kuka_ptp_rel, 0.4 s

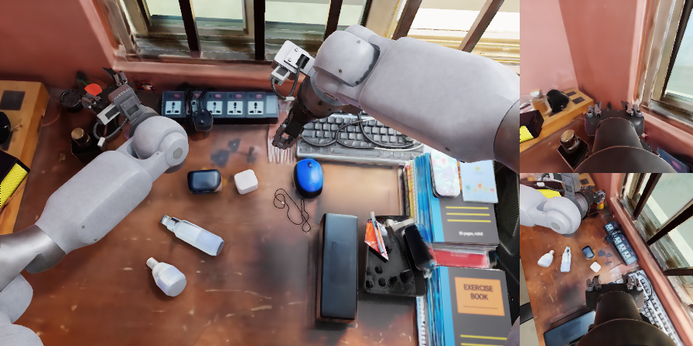R joints -114 -78 65 86 107 -33 -28, 551 -13 191, 17 27 -95, 91 -41 4, 67. L joints 13 -52 32 -79 -77 -3 -81, 688 408 132, 67 67 -32, 70 -71 -1, 62. Camera 124 6 989, 39 2 -92, 6 -100 0

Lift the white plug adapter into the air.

R: PTP_REL {A1 -6.58, A2 1.01, A3 0.62, A4 4.47, A5 -3.33, A6 11.10, A7 14.07}
R: GRIP(67.8)
